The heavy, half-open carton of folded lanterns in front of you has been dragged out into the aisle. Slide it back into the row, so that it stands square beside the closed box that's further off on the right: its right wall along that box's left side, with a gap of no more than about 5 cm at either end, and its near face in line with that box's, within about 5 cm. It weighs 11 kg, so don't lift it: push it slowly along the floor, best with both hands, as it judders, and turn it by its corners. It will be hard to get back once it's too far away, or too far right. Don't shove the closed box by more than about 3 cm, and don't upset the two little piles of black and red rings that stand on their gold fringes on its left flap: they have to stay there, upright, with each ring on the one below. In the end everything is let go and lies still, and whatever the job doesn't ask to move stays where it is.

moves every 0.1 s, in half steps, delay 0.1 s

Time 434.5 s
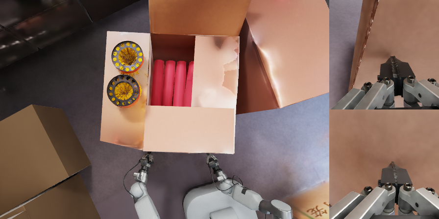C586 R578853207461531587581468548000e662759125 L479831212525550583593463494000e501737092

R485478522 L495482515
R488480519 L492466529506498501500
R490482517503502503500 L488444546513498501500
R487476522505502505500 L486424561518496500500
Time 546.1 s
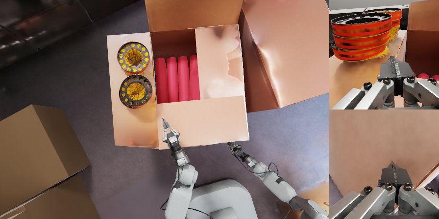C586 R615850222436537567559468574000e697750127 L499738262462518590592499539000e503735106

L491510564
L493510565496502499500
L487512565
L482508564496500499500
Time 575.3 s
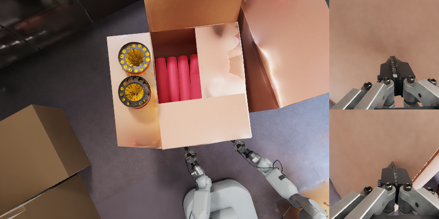C586 R621849228434537565557468576000e695750129 L537847215461538584575460553000e545759088

hold
hold
hold
hold
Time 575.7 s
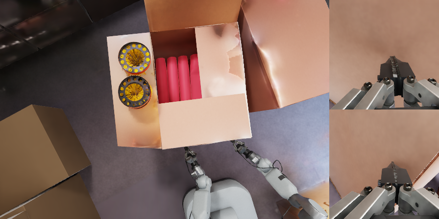C586 R621849228433537565557469576000e695750129 L537847215461538584575460553000e545759088

R495496503 L489494507
R487490507 L477490516
R491486513500506498500 L482484521502506501500
R502486518500512498500 L497480523502512501500
R506484517500508500500 L509482519500508502500
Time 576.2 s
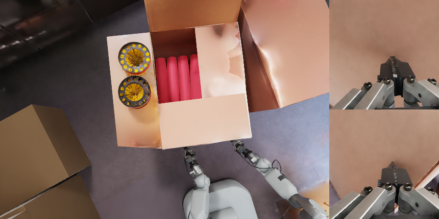C586 R619848229437538567559468574000e695750128 L535845218465538585577460550000e543759088

R506486517 L510480518
R517476535504504501500 L518476523504504499500
R522466550509508502500 L519472526508506498500
R530456565511512502500 L527462535510508498500
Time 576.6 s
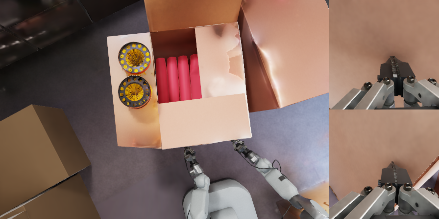C586 R620847230437538567560468574000e696750128 L536843220465538586577460549000e541759088

R536444582513514503500 L533450545512508499500
R539440585514516505500 L536448547514508499500
R540438589514516505500 L536444549514508499500
R545438592514516505500 L541446550514508499500
R547438594514514505500 L545446551514506499500
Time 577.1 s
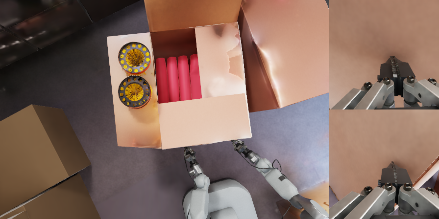C586 R620847230437538567559468574000e696750128 L536843220465538586577459549000e541759088

R550438597514514505500 L548446554514506499500
R553438601514516505500e498496517 L552446555512508499500
R556438604514518505500e496496517 L555446557512510499500
R558436605514520505500 L557446556512510499500
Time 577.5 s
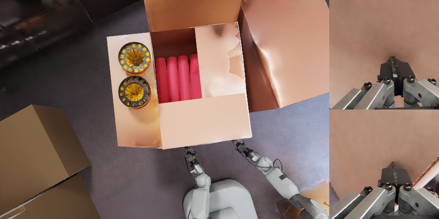C586 R621847232435538566557468575000e696750129 L537843220463538585576459551000e543759089

R553438602512516505500 L552446555512508499500
R548438599512516505500 L550446556514508499500
R548438599514518505500 L548446556514510499500
R548438599514518505500 L548446554512510499500
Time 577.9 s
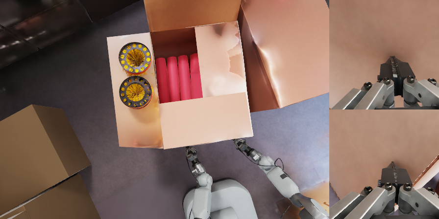C586 R622847232434538565556468576000e695750129 L538843221462538584575459552000e544759090

R540450583511516504500 L542456546510510500500
R535460568509516504500 L534466537508510500500
R535460568509516504500 L534468537508510500500
R530468559507514502500 L530474532506508501500
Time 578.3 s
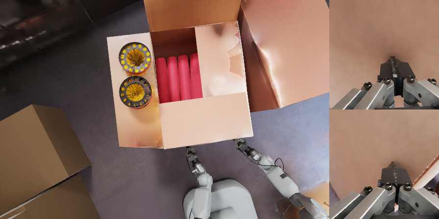C586 R622847232433538564556468576000e695750130 L538843221462538584575459552000e545759090

R527474551504512501500 L527480526504508501500
R525478543504510501500 L524484523504506499500
R522480542504510501500 L524484521504506499500
R521484538504510501500 L521488520502506500500
R520486534502510501500 L518490516502506500500
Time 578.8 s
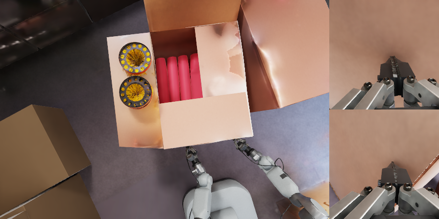C586 R622847232434538565556468576000e695750129 L538843221462537585575460552000e545759090

R518488531502508500500 L518492514
R517492527502508500500e495504495 L515496513
R516494523502506500500e494504493 L514498509500504500500
R515496519500506500500 L512500507
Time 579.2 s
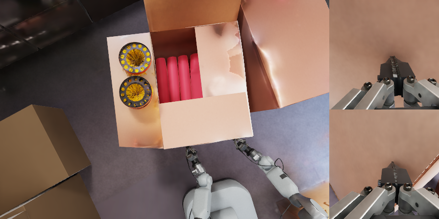C586 R622847232434537565557468576000e694751129 L538843221462537585576460551000e545759090

R515496521500506500500 L513500509
R515496521500506500500 L514500509
R515496521500506498500 L514500509
R515496521501506498500 L513500509
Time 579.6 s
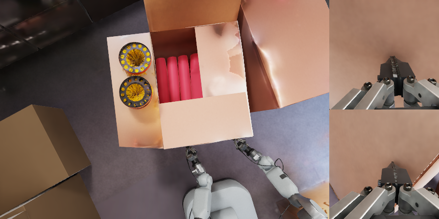C586 R622847232434538565557469576000e694751128 L538843221462537585576460552000e545759090

R515494521502506500500 L514498509
R515494521502506500500 L514498509
R515496521 L513500509
R515496521 L513500509
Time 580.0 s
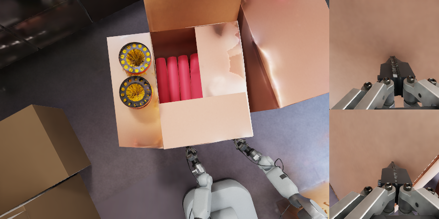C586 R622847232434537565557468576000e694751128 L538843221462537585576460552000e545759090

R515496521 L514500509
R515496521 L514498509
R515496521 L514498509
R515496521 L513500509
R515496521 L513500509
R513500509 L509506496
R510504498 L505514485
R502508491 L494516483498504500500
R490508484498502499500 L476516485499504502500
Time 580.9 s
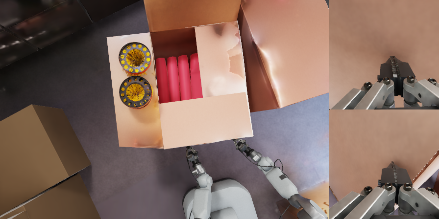C586 R623848231436537567559468574000e694751127 L539845219464537585576459550000e545759089

R489498498 L484502502
R494488510 L498492509
R505486519 L510480518
R510484524 L514476523
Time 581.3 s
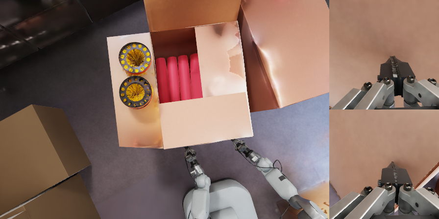C586 R621848231436539566558469575000e694751126 L538844220464538585577460550000e544759089

R517474537505506503500 L516476525504502499500
R520464551509510504500 L519472526508504498500
R525452564511512504500 L525462535510506498500
R534440580514514505500 L533450545512508499500
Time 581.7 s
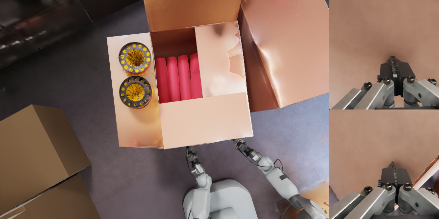C586 R622847232436538566558468575000e695751127 L538843221464538585576459550000e543759089

R534438584514514505500 L534448547512508499500
R537434586514516505500 L536446549512508499500
R540434591514516505500 L541446550512508499500
R543434595514514505500 L546446553514506499500
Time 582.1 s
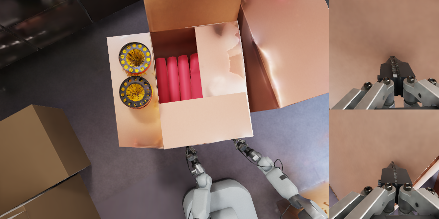C586 R622847232436539566558468575000e695751127 L538843221464538585576460551000e544759090

R548434598514514507500 L550446554514506499500
R551434601514514507500e493496524 L554446555512508499500
R554434604514516507500 L557446558512510499500
R554434606514518505500 L557446558514508499500
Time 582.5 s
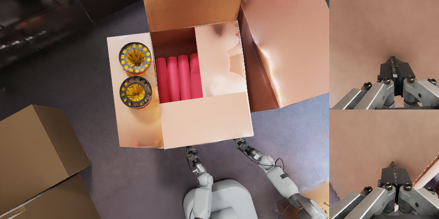C586 R623847233434538564556468577000e694751128 L539843221462538584575459552000e545759091

R548434599514518505500 L550446556514508499500
R500500500500500500500 L500500500500500500500
R500500500500500500500 L500500500500500500500
R505492511 L506494507
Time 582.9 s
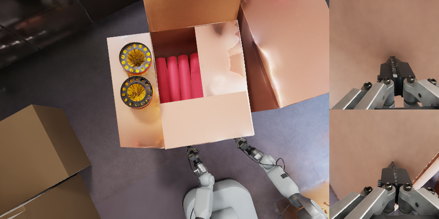C586 R624847234434538565556468576000e694751128 L541843221462538584574459552000e546759091

R505492511 L503494505
R504494509 L503494505
R504494509 L503494505
R505500503 L504502499
R505504497 L502506493
R504508493 L502510489
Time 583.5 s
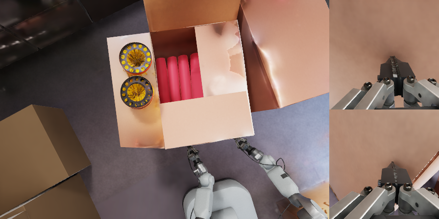C586 R624846234434537565557468576000e694751128 L541842221462537585575458551000e546759091

R504510489 L499514486
R501512485 L497514486
R498512484 L497514486
R498512484 L497514486
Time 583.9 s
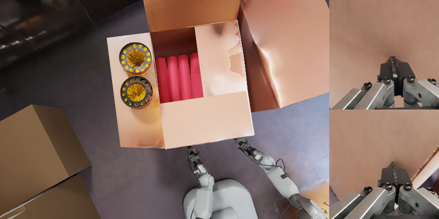C586 R625847233434537566557468575000e693751128 L541844219462537585575458551000e547759090

R499512486 L497512488
R498510490 L498506492
R498506492 L497504497
R499504494 L498502499
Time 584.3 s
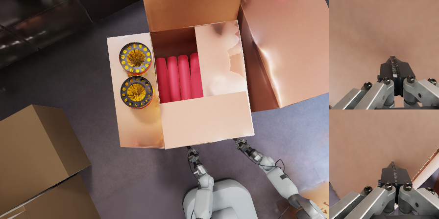C586 R625848232434537566557468575000e693752127 L541845218462537585575458551000e547760090

R497504495
R497504495
R499502496
hold
hold
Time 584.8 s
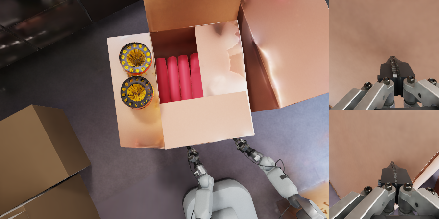C586 R625849231434537565557468576000e693752127 L541846218462537585575458551000e547759090

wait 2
R491498504 L486502503
R483494508 L475502508
R487488515500502500500 L483494514499502502500
R496484519500504500500 L500486516495504503500
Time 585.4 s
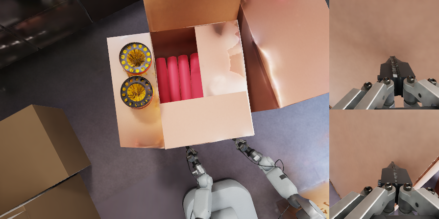C586 R623849232434538565557468576000e693752127 L538846219462538584575459552000e546759090

R505484521 L515478521
R509486520 L518474523
R514476534505504503500 L518476524506504501500
R517464547509508504500 L521472528510506500500
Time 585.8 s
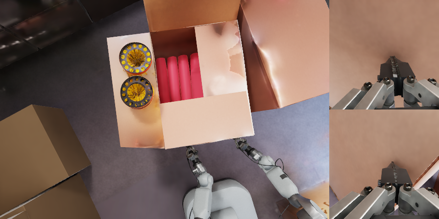C586 R624847234435538565557468576000e693751128 L539844221462539584576460552000e545759091

R524452564511512504500 L527460537510506498500
R529438579512514505500 L536448547512508497500
R530436583512514507500 L536446549514508499500
R533432587514516507500 L539444550514510499500
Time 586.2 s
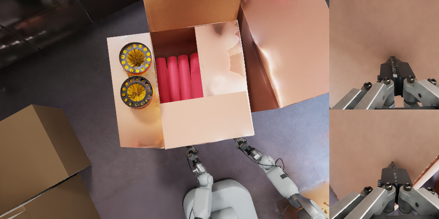C586 R624847234434538565557468576000e694751128 L539844221462538584575460552000e545759091

R536432590514516507500 L544444553514508499500
R539434594514514507500 L546444555514508499500
R542434597514514507500 L550444556514508499500
R546434600514516507500 L555444557512508499500
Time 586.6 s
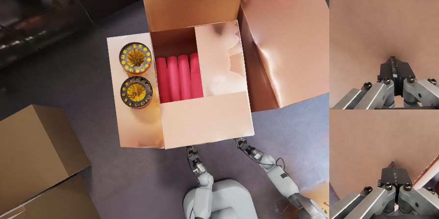C586 R624847234433538564555468577000e693751129 L539844221461538584575460553000e546759092

R549432603514518507500 L559444560512508499500
R552432607514518507500 L562444561514510499500
R547432604514518507500 L558444560514512499500
R542434597514518507500 L553444557512512499500
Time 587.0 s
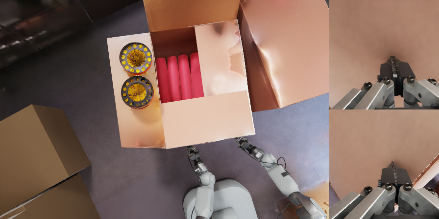C586 R626847236433538563555468577000e692751131 L542844222460538583574460554000e548759093

R528446575512514505500 L537456545510510500500
R523458560507512504500 L529466536508508500500
R521458561507514504500e495502503 L529466536508508500500
R518466551507512504500e492502502 L525472529506506501500
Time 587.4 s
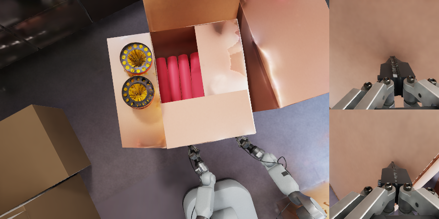C586 R626847236432538563554468578000e692751131 L542844222460538583574460554000e548759093

R514472542505510505500 L522478524506506499500
R513478536505508503500 L519482520504506499500
R512480534504508501500 L517484521504506499500
R509482531504508501500 L516486517
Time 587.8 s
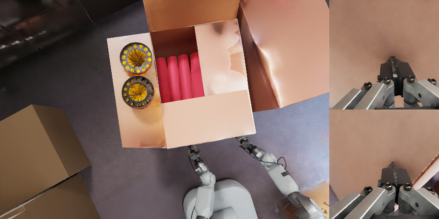C586 R626847236433537564555468577000e691751130 L542844222460538583574460554000e548759093

R508486527502506501500 L514490515502504500500
R508488523 L513492511
R507492519 L511494510
R506494515500504500500 L510496508
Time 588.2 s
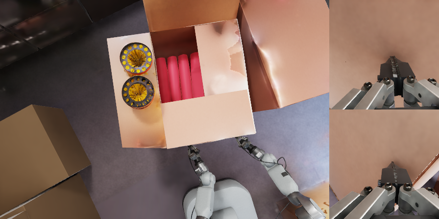C586 R626847236433537564556468577000e691751130 L542844222461538584574460553000e548759093

R505496513 L508498506500502500500
R505496513 L508498506
R505496513 L508498506
R505496513 L508498506
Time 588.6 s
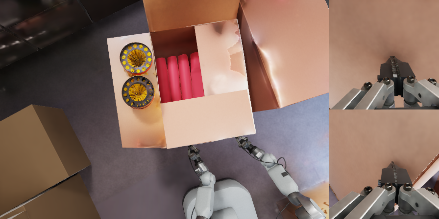C586 R626847236433538564556468577000e692751129 L542844222461538584575460553000e548759092

R505496513 L508498506
R505496513 L510498506
R505496513 L508498506
R505496513 L508498506
R505496513 L508498506
R505496513 L508498506
R505496513 L508498506
R505496513 L508498506
R505496513 L508498506
R505496513 L510498506
R508496490 L513498485
R512496466 L516498465
R508502463 L488508460
R498508476 L460514469
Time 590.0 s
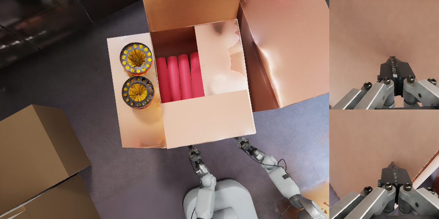C586 R628847231434538565557468576000e694751126 L543844217462538584575460553000e546759089

R488504501 L441512487
R483508508 L440512498
R490506519 L462508513
R496502526 L480502521
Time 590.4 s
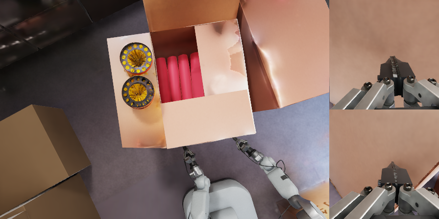C586 R625849232434537565557468576000e693752127 L532846216461538584575460553000e543759088

R502494526 L506490523
R503488522 L513484521
R507488519 L517480521
R509484522 L520478522
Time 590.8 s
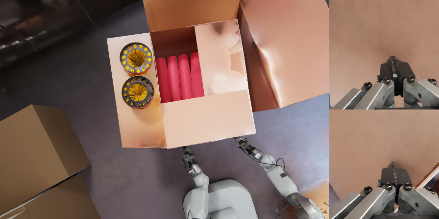C586 R626848235434538565557468576000e691752129 L532844220461538584575460553000e543759090

R511468538505504503500 L523474527504506499500
R517456554509508504500 L526468531508506498500
R523440571514512505500 L533456542512508499500
R530424590516514506500 L541444552514510499500
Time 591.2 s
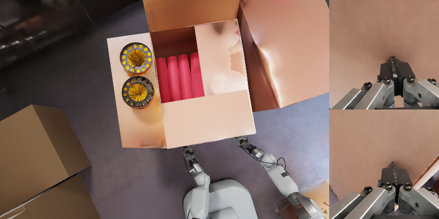C586 R626847236434538564556468576000e692751130 L533843221461538584575460553000e543759090

R532426591514514509500 L544446553514508499500
R534428593514514509500 L546446553514508499500
R537428596516514508500 L550446554512508497500
R540428597516516508500 L554446555512508497500
